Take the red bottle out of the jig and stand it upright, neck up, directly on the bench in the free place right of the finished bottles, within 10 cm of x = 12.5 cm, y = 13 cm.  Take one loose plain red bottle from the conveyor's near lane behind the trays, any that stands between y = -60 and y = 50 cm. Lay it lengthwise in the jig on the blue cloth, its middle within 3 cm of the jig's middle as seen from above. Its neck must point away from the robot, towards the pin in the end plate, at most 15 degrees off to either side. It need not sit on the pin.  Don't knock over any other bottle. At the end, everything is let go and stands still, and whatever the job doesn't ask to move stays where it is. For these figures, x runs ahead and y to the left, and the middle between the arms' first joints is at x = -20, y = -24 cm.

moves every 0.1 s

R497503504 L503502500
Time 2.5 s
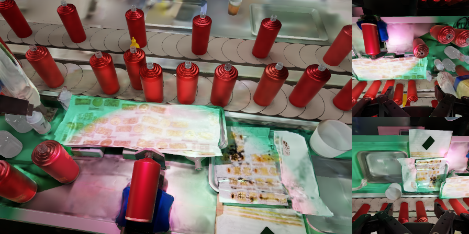C555 R599592297506588546401499514088 L416591322507587548401500514088

R494506509502500500500 L505505499498500500500
R485515522504499500500 L513512498495500501500
R478523534506499499500 L519519497493500501500
R467533550509498499500 L530529495489500502500
R459541561511498499500 L538537494486500502500
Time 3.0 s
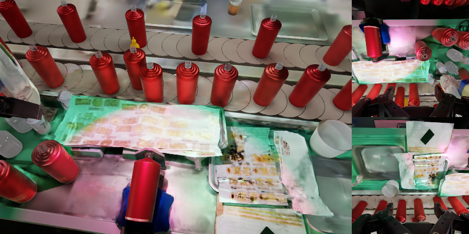C555 R596596303506587550401499514088 L420594321507589545401500514088

R453546570513498499500 L547545492483500502500
R448550575514498499500 L552551491481499503500
R446552577515498499500 L556555489479499503500
R444553578515497499500 L558557489478499503500
R443553578515497499500 L559558488478500503500
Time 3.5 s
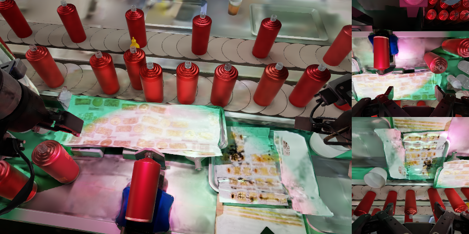C555 R581612327506578562401499511088 L436610318504597525401500513088

R443553578515497499500 L560558488478500503500
R443553578515497499500 L560558488478500503500
R443554578515498499500 L560558488478500503500
R444554578516498499500 L560558488478499503500
R444555578516498499500 L561557489478499503500
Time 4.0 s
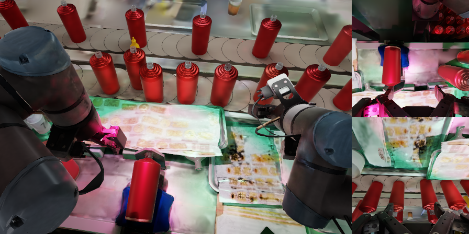C555 R565628352506567574400500508088 L454628315500600502401500513088

R444554578516497499500 L559554490479499503500
R444553579515497499500 L557552490479500502500
R448549573514497499500 L551546491482500502500
R453546567513498499500 L544541492484500502500
R463537552510498499500 L534531494488500501500
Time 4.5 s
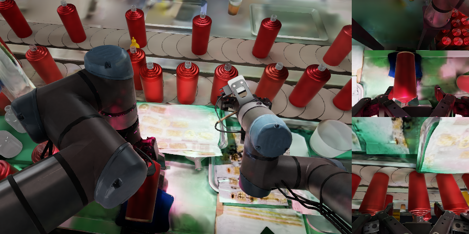C555 R549643375505555583400500505088 L470643311498598482401500513088

R471528540508499500500 L526523496491500501500
R481518525505499500500 L517515498494500501500
R489511515 L510508499497500500500
R494506508 L506504500
R497503504 L503502500
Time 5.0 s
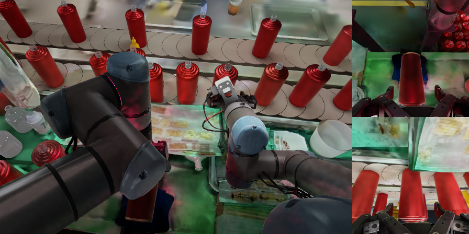C555 R544648382504550586400500504088 L475647311497597476401500513088

R498501502 L502501500
R499501501
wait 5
R500502503 L500504499
R501504507 L500508499
R502510516 L500521497
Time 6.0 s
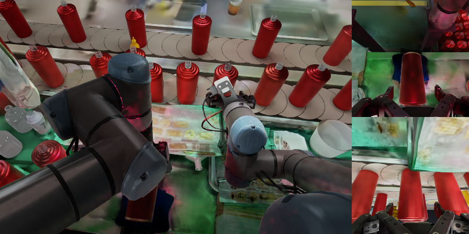C555 R544649384504550586400500504088 L475648310497597476401500513088

R504516525 L501533496
R504522535 L500545493
R505526542 L500554491
R504527545 L499556489
R503527545 L499557487
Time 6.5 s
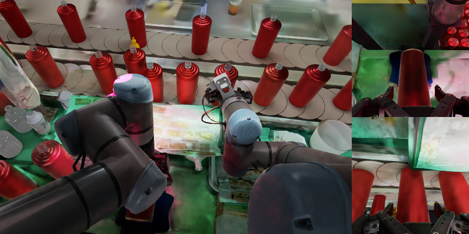C555 R545655394504550586400500504088 L475661308497597476401500513088

R503523538 L499548488
R502519531 L499540490
R502515524 L499531492
R502512519 L499524494
R501508513 L499516496
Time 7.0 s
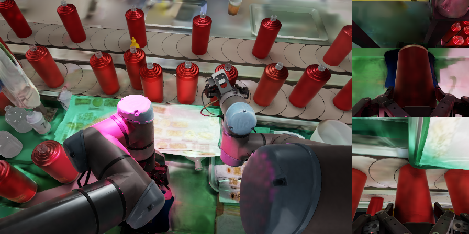C555 R545661403504550587400500504088 L475673305497597476401500513088

R501506508 L500510498
R501504504 L500505499
R501502502 L500502499
hold
hold
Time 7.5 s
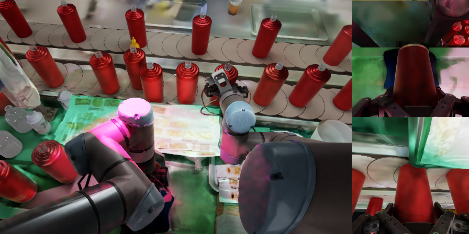C555 R545662404504550587400500504088 L475675305497597476401500513088

hold
R500501500500500500460 L499501500500501501460
R500501500500500500460 L499501500500501501460
R500500500500500500460 L499501500500501501460
hold
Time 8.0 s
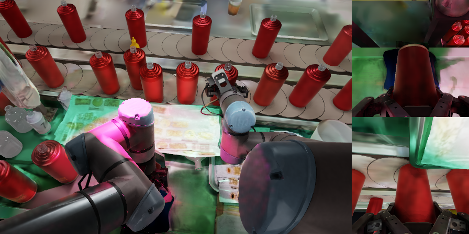C555 R546662405504550586400500504082 L475675305497597476401500513082

R500494499500500500460 L498497495500500500460
R500489499500500500460 L497494490500500500460
R500472498500500500460 L497493483500500500460
R500455497 L497492478
R500436495 L495485477502499501490
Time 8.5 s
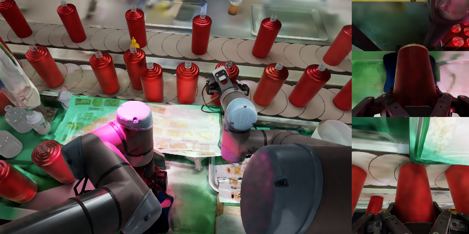C555 R546657404504551586400500504081 L474674301497597476401500513081

R500423493 L493479478503497502490
R499425479 L489461485508493504490
R499429466 L484446492512490507490
R499445447500500500490 L476437499518484510490
R499459431499500500490 L469433504523479513490
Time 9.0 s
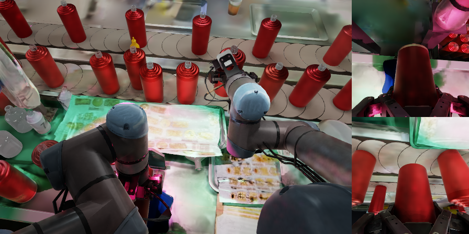C555 R545638397504551586400500504081 L470662297492598484400493504081

R504472420494501500490 L462444507528475516490
R509481414490501500490 L456457508532472518490
R517488412483502501490 L452472509534470519490
R524492411477502501490 L449483510535469519490
R529495411473502502490 L448490510536469520490
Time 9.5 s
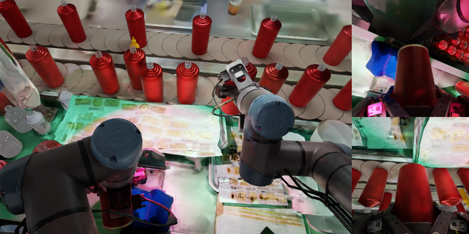C555 R549632372505562578400500506081 L457651299474596511407478471081

R532497411470503502490 L448494511536469520490
R532497415470503502490 L448496511536469520490
R530498420471503502490 L448496510537469520490
R524498435477502501490 L447496510537469520490
R519498449482501501490 L447496509537470520490
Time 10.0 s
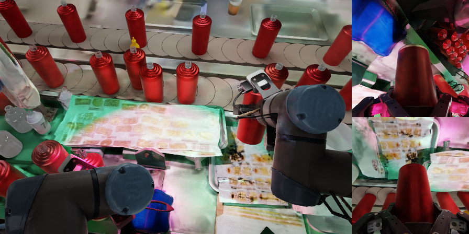C555 R558632348505583556400500509081 L441650302447579531428478434081

R512497467489501501490 L448503509536470520490
R507496481493500501490 L449510509535471520490
R504496490497500500490 L454524507531474518490
R502496496 L460537506527477516490
R501496498 L469538504520483512490
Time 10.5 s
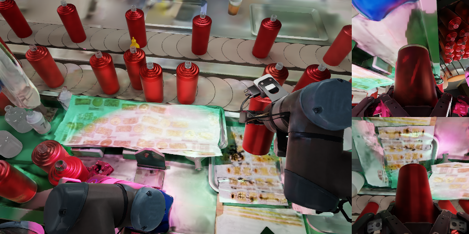C555 R560632341504587549400500509081 L427655305424555535454494411081

R500496500 L478535503514489508490
R500497500 L486525502508493505490
R500498500 L492515501504497503490
L495508501502498501490
L498504501
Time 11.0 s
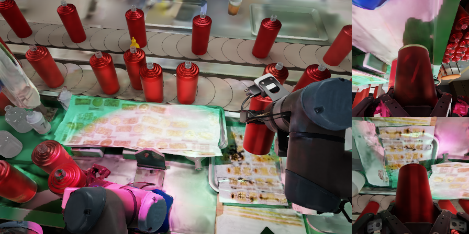C555 R560631341505587550400500509081 L422662305419548534461499408081

L499501501
hold
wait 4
L500504500
L500508500
L500514500
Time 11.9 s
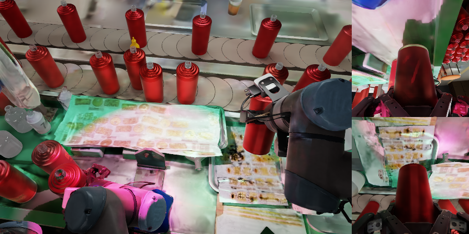C555 R560631341505587550400500509081 L422663305419548534462500408081

L499520500
L499520500
L499518499
L499513499
L499508499
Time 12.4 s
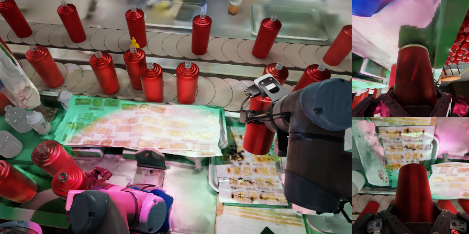C555 R560631341505587550400500509081 L422668305419548534462500408081

L500505499
L500503499
hold
hold
hold
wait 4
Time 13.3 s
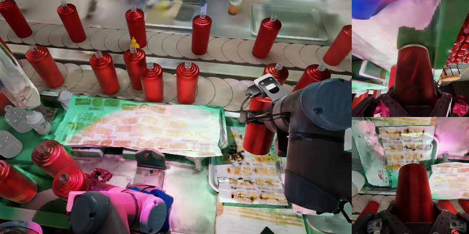C555 R560631341505587550400500509081 L422669305419548534462500408081

L500500501500500500514
L500500501500500500507
L500500501500500500507
L500500501500500500507
R495500498498500500490 L504497499500500500507
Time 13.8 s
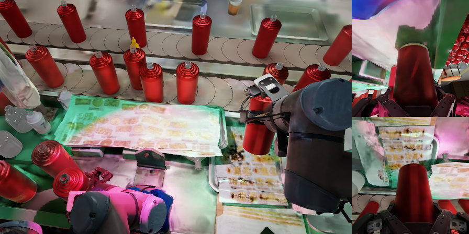C555 R560631341505587550400500509081 L422669305419547534462500408088

R490501495497500501490 L509494496
R476503487493501501490 L522487491
R463506479489501501490 L534480486
R446508469484501502490 L545470482
R433510461480501502490 L552463480500502499500
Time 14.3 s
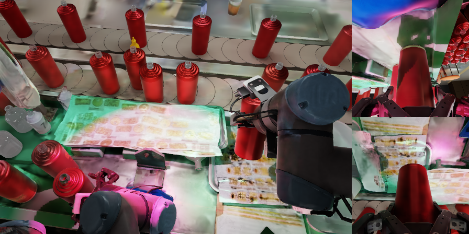C555 R551633337504591542400500510081 L429665303419547534461500408088

R422512455477501502490 L543450485498505497500
R416513451475501502490 L532440491497508496500
R413513448475501502490 L518425500495512493500
R412513447474501502490 L508413506493515492500
R411513446474501502490 L496406516492519490500
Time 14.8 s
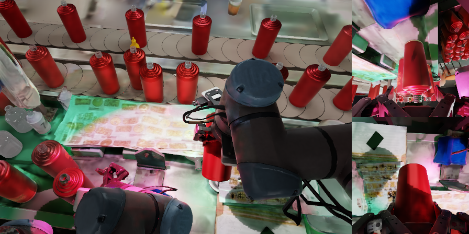C555 R526636323501598518401499511081 L438646301424553539453498412088

R411513446474501502490 L486404523491521488500
R411513446473501502490 L469415535489524487500
R411513446473501502490 L455426546488526486500
R411518447474501502490 L442443555488528485500
R412523449474501502490 L435455560489528485500
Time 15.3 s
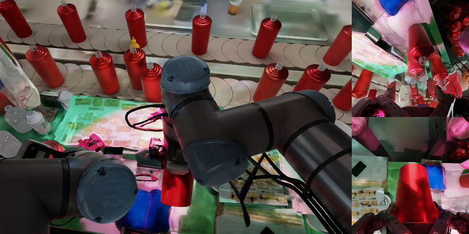C555 R499640308498600491401499512081 L430622312444568548432496427088

R434519461480501501490 L447469547492521488500
R440533466482501501490 L449476544494519490500
R445545471484501501490 L451479542495518491500
R453555477486501501490 L459484535496515493500
R460561482488500501490 L467487528496512494500
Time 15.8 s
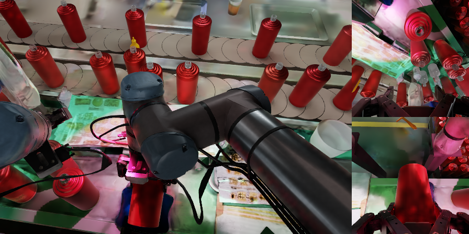C555 R482649299496596473401500513081 L416615325461577551420498441088

R471554488492500501490 L477491518498508496500
R480545491494500501490 L487495511498505498500
R488531494496500500490 L493497506499503499500
R493519496 L497499503
R496511497
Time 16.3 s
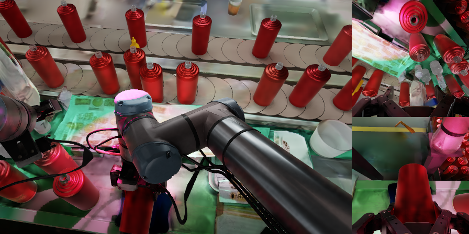C555 R474663296495594466401500513081 L411613330467579552416499446088

R498506498
R499503498
R500502498
hold
hold
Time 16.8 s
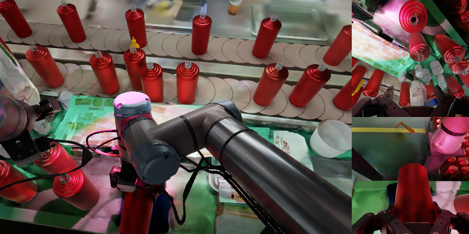C555 R474664296496594466401500513081 L411613330467579552415500447088

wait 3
R500502501
R500505501
R500513503
R501521504
R501526507
R502529509
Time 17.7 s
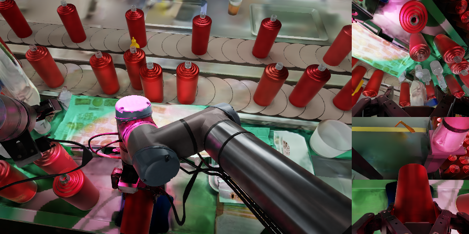C555 R474668296496594466401500513081 L411613330467579552415500447088

R502526510
R502523510
R501519509
R501515508
R501511506
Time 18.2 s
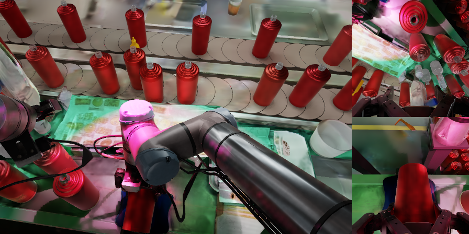C555 R474675299496594466401500513081 L411613330467579552415499447088

R501507504
R501504502
R501503501
R501502501
hold
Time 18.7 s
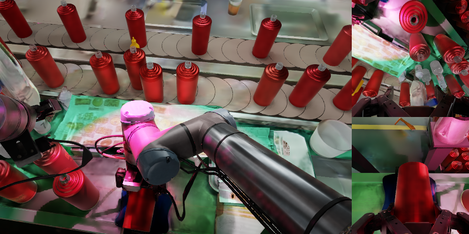C555 R474676299495594466401500513081 L411613330467579552415500447088

hold
hold
hold
hold
R500500500500500500514
R500500500500500500507
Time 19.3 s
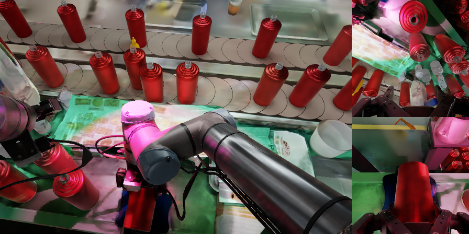C555 R475676299496594466401500513081 L411613330467579552415500447088

R499500500500500500507
R499499500500500500507
R500494501
R500490502
R500475505
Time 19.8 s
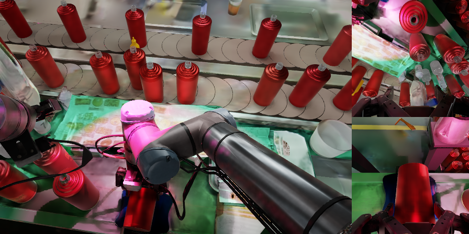C555 R475676300496594465401500513087 L411613330467579552415500447088

R501462508
R501443513
R502429516
R502426516
R502427516
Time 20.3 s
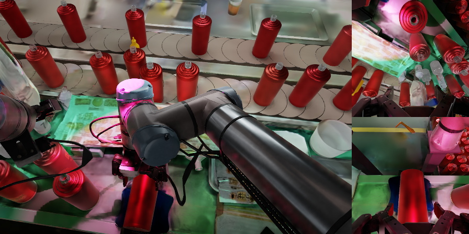C555 R475660303496594465401500513087 L411613330467579552415500447088

R502440512
R502453509
R501469506
R501480504
R500489502
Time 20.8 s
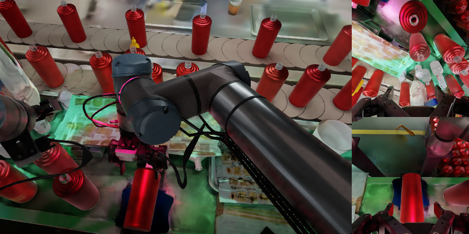C555 R475648306496594465401500513087 L411613330467579552415500447088

R500493501
R500496501
R500497501
R500497500
hold
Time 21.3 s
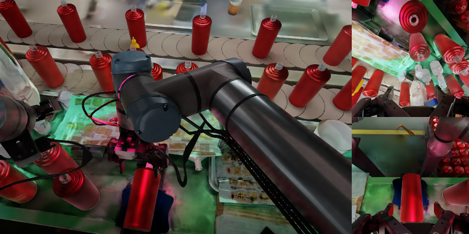C555 R475646306496594466401500513087 L411613330467579552415500447088

hold
hold
hold
hold
hold
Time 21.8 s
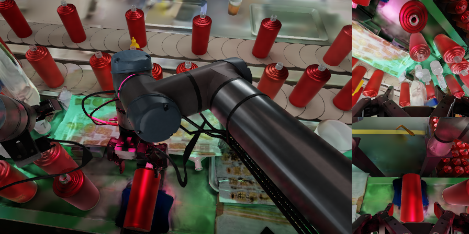C555 R475645306496594466401500513087 L411613330467579552415500447088

hold
hold
hold
hold
hold
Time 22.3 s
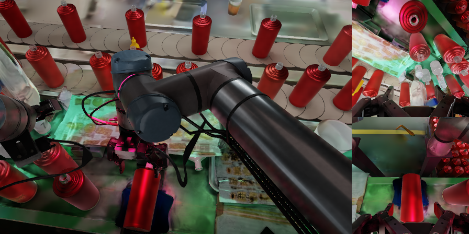C555 R475645306496594466401500513087 L411613330467579552415500447088

hold
hold
hold
hold
hold
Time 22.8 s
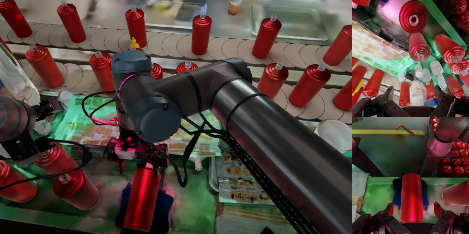C555 R475646306496594466401500513087 L411613330467579552415500447088

done
